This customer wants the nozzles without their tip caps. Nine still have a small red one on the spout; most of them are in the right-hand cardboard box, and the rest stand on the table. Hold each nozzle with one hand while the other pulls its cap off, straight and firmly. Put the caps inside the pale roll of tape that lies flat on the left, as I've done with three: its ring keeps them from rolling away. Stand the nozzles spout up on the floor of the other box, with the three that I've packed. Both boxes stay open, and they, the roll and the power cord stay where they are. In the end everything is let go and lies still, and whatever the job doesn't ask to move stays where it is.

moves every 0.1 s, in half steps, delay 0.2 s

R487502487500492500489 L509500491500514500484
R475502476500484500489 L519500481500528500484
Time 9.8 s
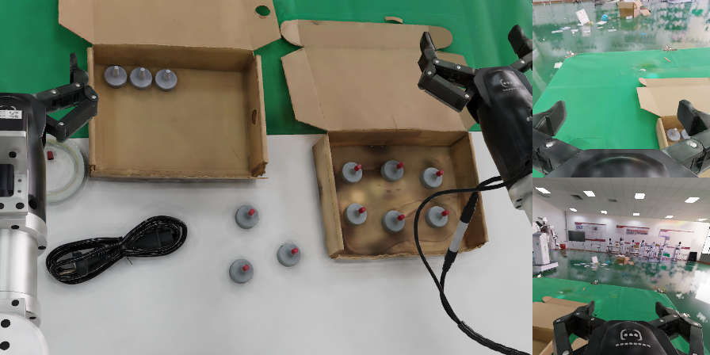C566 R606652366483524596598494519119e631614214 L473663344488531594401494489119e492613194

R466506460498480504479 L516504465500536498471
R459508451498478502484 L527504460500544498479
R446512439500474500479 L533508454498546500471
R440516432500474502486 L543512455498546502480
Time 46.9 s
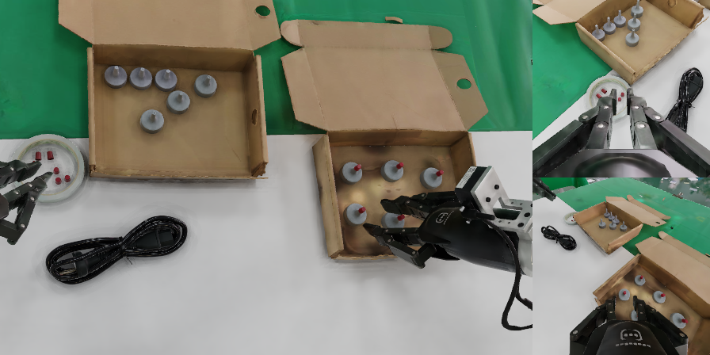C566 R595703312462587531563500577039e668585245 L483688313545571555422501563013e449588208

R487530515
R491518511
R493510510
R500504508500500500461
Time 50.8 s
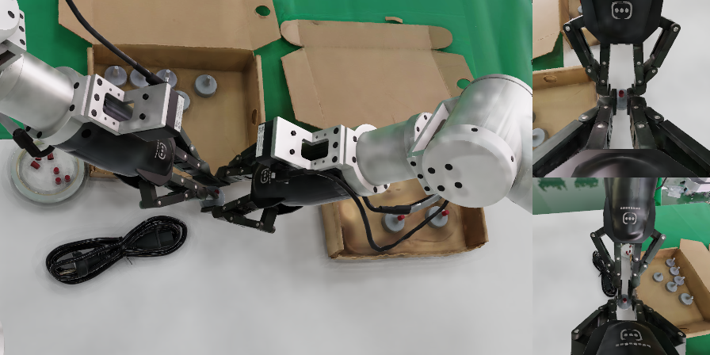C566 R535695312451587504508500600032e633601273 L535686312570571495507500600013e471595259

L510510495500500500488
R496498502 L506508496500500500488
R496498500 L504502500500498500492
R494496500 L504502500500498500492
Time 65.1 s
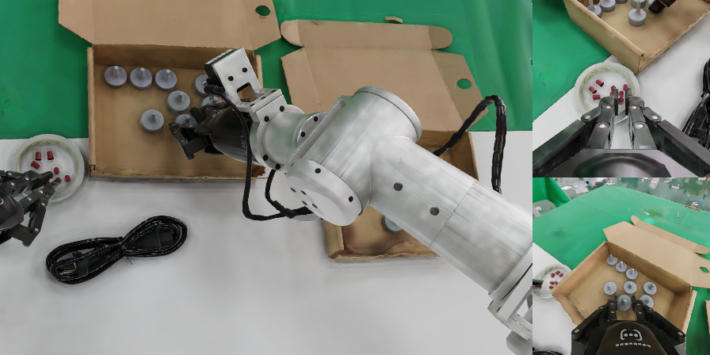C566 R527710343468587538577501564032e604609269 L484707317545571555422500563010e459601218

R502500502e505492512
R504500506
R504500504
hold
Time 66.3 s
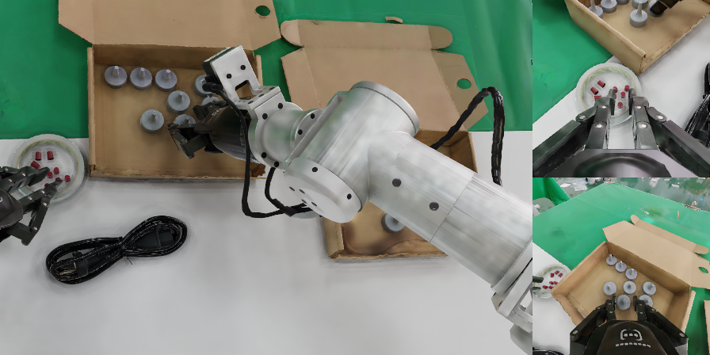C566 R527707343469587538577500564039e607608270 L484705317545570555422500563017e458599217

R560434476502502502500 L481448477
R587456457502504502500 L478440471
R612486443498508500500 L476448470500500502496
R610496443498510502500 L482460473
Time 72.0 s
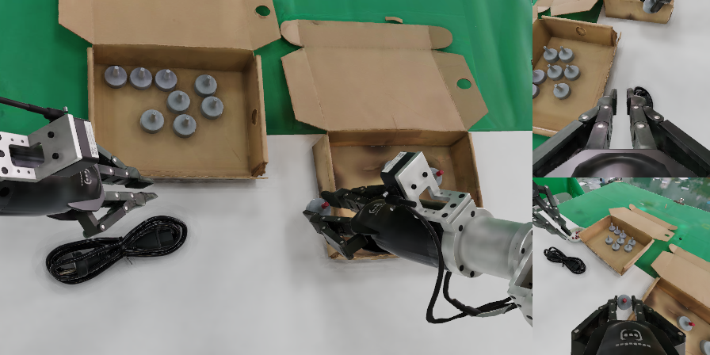C566 R566696311461587531562500578032e653601248 L519686310569571516478500598013e457595237

R385498507502446500490 L564490510500534500500
R405498510502452498490 L542496507498528500500
R423498511502456498490e432500566 L532496508500522500500
R449500509500464500490e445498547 L512498505500510502500
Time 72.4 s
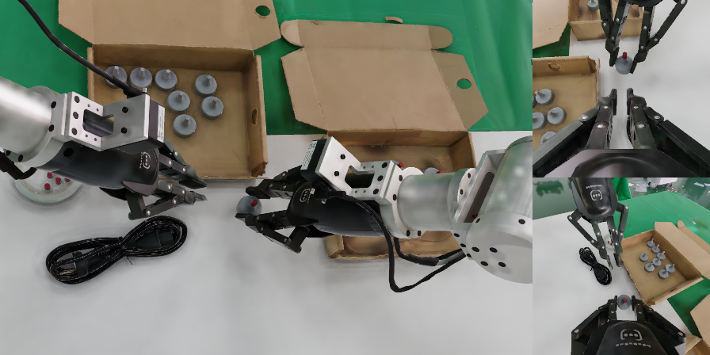C566 R543695310452587514528500596032e642602263 L533685311571570499502500600013e466595252

R465498510500472500490 L504498500
R487500511500486498490
R494498506
hold
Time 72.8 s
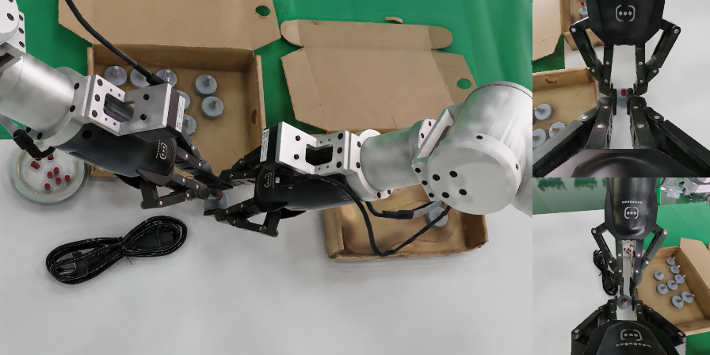C566 R535695312450587504507500600032e634601272 L534684312571571496507499600013e469594257

R496500498
R496500498
hold
hold
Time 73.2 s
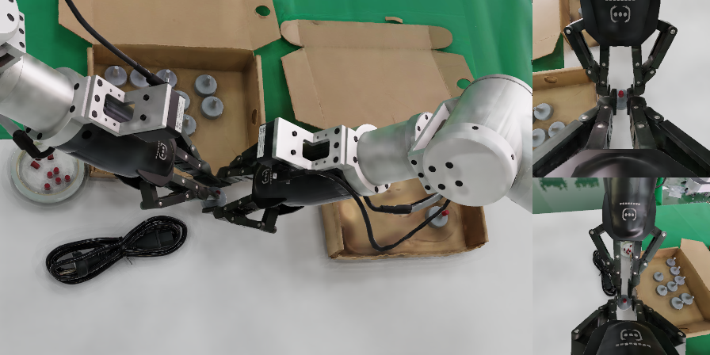C566 R535696311451587503507500600032e633601273 L534684312570571496507500600013e470595258

hold
L508510502
L518520503
L522520503
L516516501
L508512498498500498488
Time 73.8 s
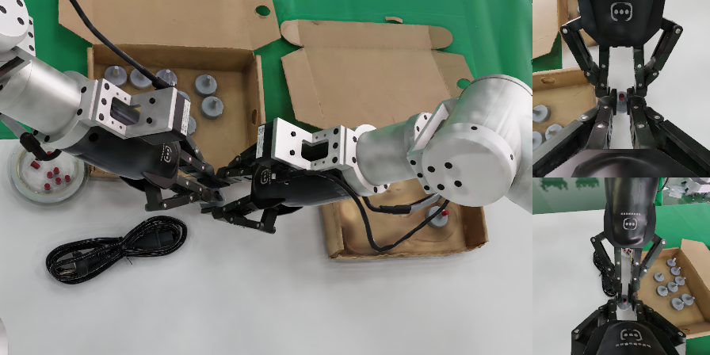C566 R535695311450587503507500600032e633601273 L537687312570571495507500600013e471595258

L506508498498500498488
R494494500 L502504502500500500493
R494494500 L502504502502500502494
R494494500 L502498502502500502494
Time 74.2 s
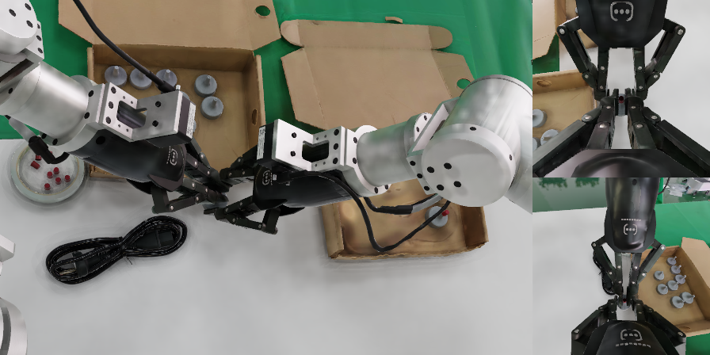C566 R536696311451587503507500600032e633601273 L538688312571570494507501600008e473596259

R494496500 L502494502
R494496500 L502484502
L504476502
R508500500 L494470504
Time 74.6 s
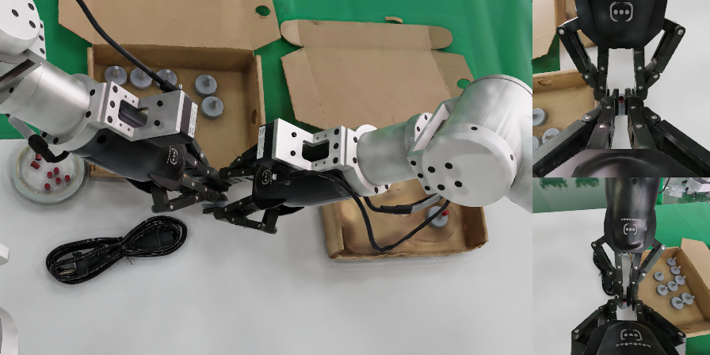C566 R535695311450587503507500600032e633601273 L537687312570571495507501600008e471595258

R520504501 L488466505
R527506516500514498490 L463476508500492498494
R526504530500528498490 L443486513500482498494
R518504541500542500490 L425506511500474500494
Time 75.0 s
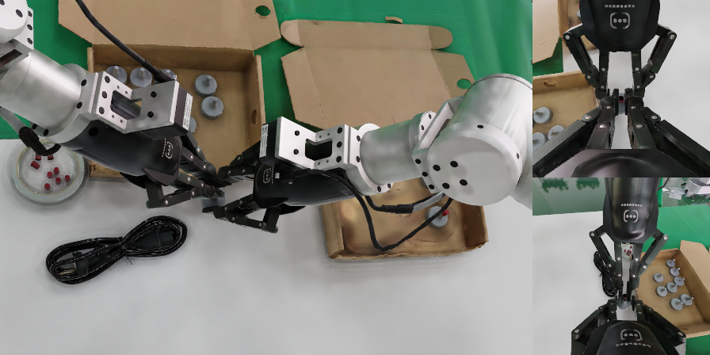C566 R536694313450586506511500599032e634602272 L533682312571571496505500600008e467594256

R509504551500552500490e486528469 L419518513500468500494
R503504550500560500490e468538462 L417522511500462500494
R497502548498564500490 L417522511500460500494
R497504546498566500490 L417524509500462500494
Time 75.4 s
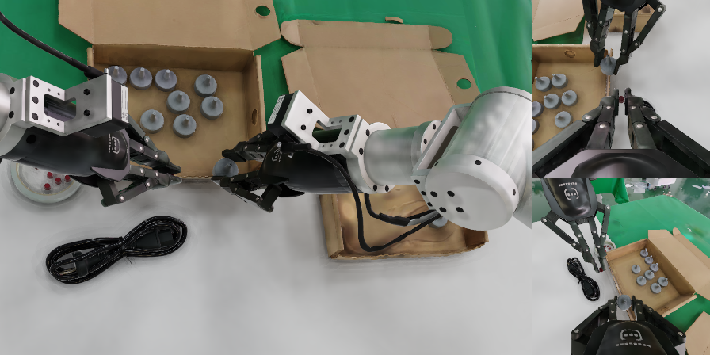C566 R539694325456586525547499588032e631606267 L517683315570570512483500599008e460594247

R499506550498568500490 L415524509500460500494
R499520542496568500490 L415524509500460500494
R503530542498568500490 L415524509500460500494
R505548520498562500490 L423534513498460500494
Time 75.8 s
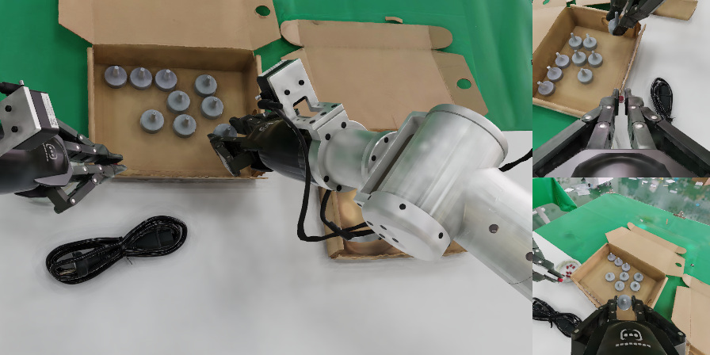C566 R538694337472586543584500554032e616612261 L500688318564570531456500590008e455594234

R506564500496556498490 L427544516498460502494
R507564490494544498490 L463558518500462500494
R504552494496534498490 L497566518500466500494
R512536501498518496490e477486521 L515560509498472498494
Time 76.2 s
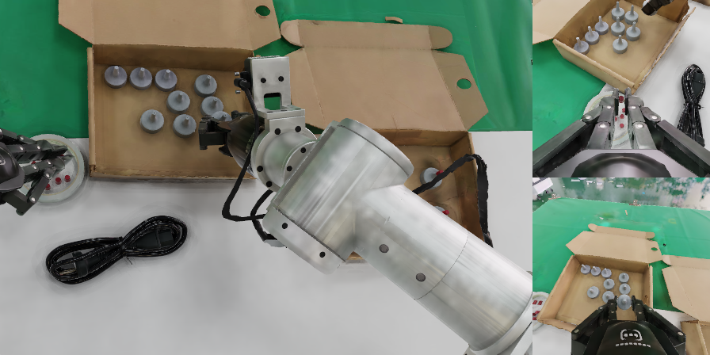C566 R538703341491586550599501516032e599614258 L486696323552571548433499574008e455596226

R508524502e500488528 L511546509500478500494
R515516517 L506532504500488500494
R513518515 L508522502
R507514508500500498514 L498510504500498500514
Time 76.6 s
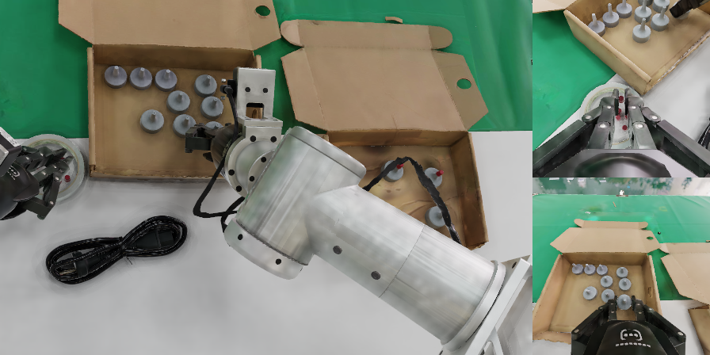C566 R538708341495587550600501509032e593612260 L489706324545571555423500563008e460601223

R506508504500500498509 L500500504500498498511
R508506502500502498507e507494516 L498498504502500500509
R508504502e509494517
R514500507
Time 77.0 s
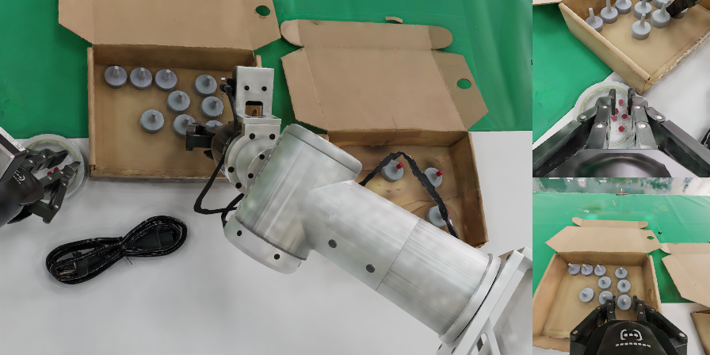C566 R537710342495587549600502508039e592611261 L489707324545571555422500563017e461602223

R514502503
R512502503
R512504503
R512504503
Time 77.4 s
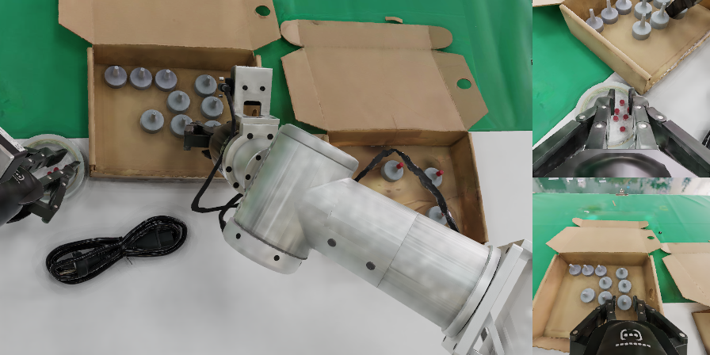C566 R538710343495587550600501508039e593610263 L489707325544571555422500563017e461602223

R512504501
R510502501
R510502501
R512504501
R512504501
R512504501
R510504501
R510504501
R508502500
R508502500
R508502500
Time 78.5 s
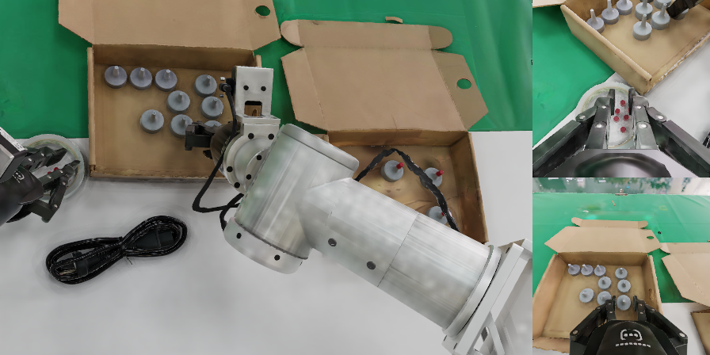C566 R538710343495587550600500508039e593610263 L489707325544571555422500563017e461602223

R508502500
R506502500
R506502500
R506502500
R506502500
R506502500
R504502500
R504482500 L500492498
R504462500 L498484496
R514438499 L493468490
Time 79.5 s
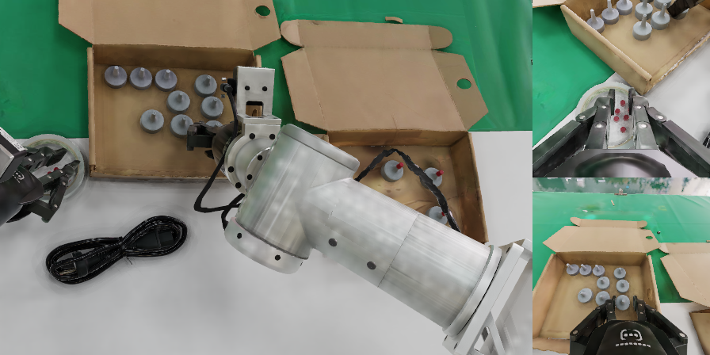C566 R539709343497587550600499508039e595611263 L489706325544571555422500563017e460602222

R526424496 L489458483
R563436490500492502500e602504508 L483448475
R591454484500482502500e638502500 L480440471
R625476486502474498500 L480448471500500500496
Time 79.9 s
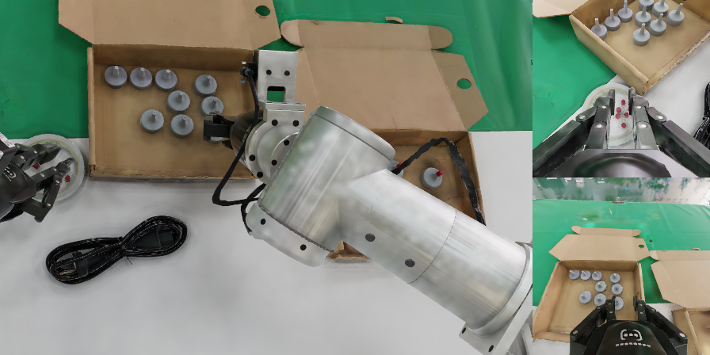C566 R544696341494587549599501510039e607611263 L487698322544571555422500563017e455597218

R615490479502470502500 L483458475
R624500477502466500500 L491472479498502500495
R624500477500464500500 L491480487
R625498480500464498500 L498490492
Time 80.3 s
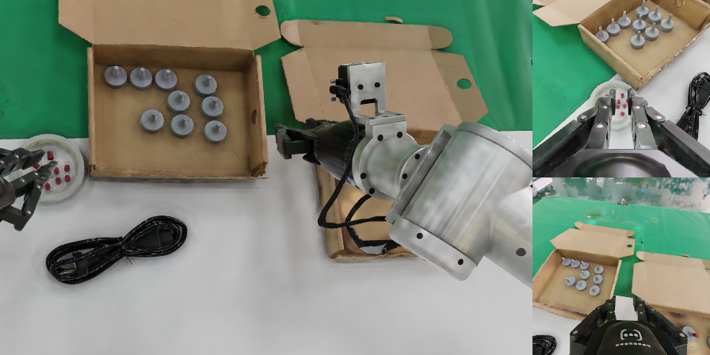C566 R569694337484587547595500532039e636606260 L482690317544571555422500563014e450590212

R629498484502464498500e619414461 L500496496
R627502480502464498500e600406464
R635506482502466498500
R619510487500466498500
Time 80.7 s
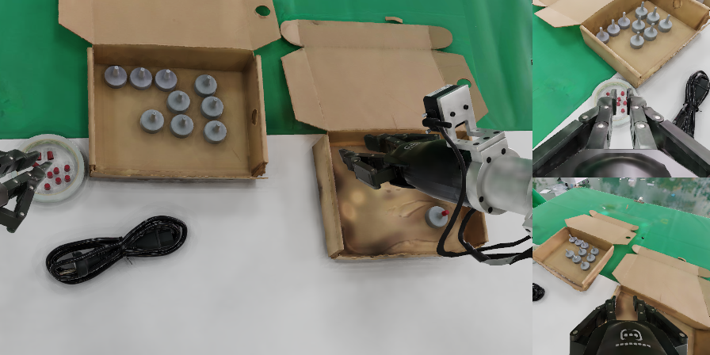C566 R592694332470586541582501558039e661590255 L482688317544571555422500563013e449589211

R608510499502470496500
R582508503502474498500
R572508502502478498500
R546504505502488498500
